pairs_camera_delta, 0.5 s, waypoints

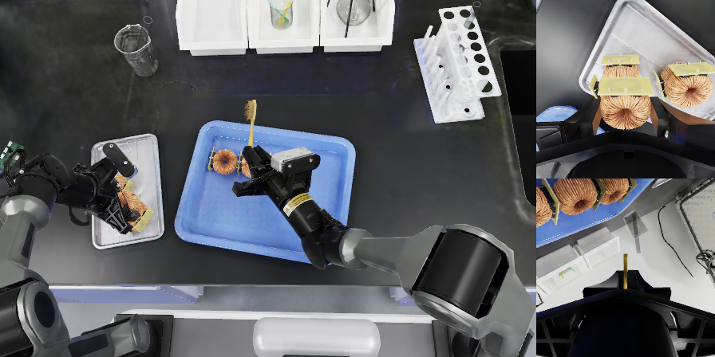R -26 -46 788, -54 -69 49, -79 22 -57, 4. L -282 49 831, 23 22 95, -66 -68 32, 53. Camera 856, -7 -36 -93

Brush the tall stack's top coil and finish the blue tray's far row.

R: position x=+0 y=+0 z=+0 grip=-4 | L: position x=+41 y=-40 z=-36 rotation rx=-4.5 ry=+6.3 rz=-20.2 grip=-40
